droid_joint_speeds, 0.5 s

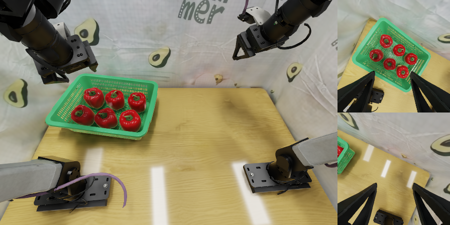R joints 17 80 86 -70 0 -6, 303 -218 273, 42 13 -90, 38 -92 4, 71. L joints -16 66 74 -74 -8 -38, 243 268 258, 42 2 -91, 37 -92 15, 71. Camera -99 62 528, 59 -7 -80, -8 -100 3

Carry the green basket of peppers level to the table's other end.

[0.36, 0.24, 0.06, 0.22, 0.02, -0.11, 0.29, 0.03, -0.16, -0.26, 0.06, 0.01, -0.37, 0.29]
